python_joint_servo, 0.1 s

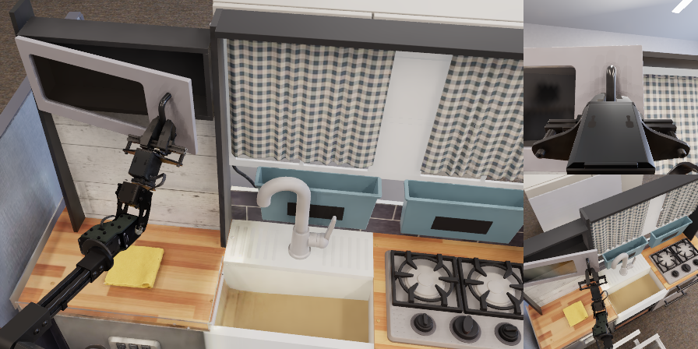R joints -18 -31 42 -7 -43 9, 293 -66 410, 84 -17 51, -20 -98 0, 10. Camera -368 -301 988, 70 8 -71, 12 -99 0
arm.servo_j([-0.309, -0.549, 0.732, -0.124, -0.755, 0.161])
arm.gripper.move(0.010)

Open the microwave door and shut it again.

arm.servo_j([-0.354, -0.401, 0.626, -0.236, -0.803, 0.279])
arm.gripper.move(0.000)
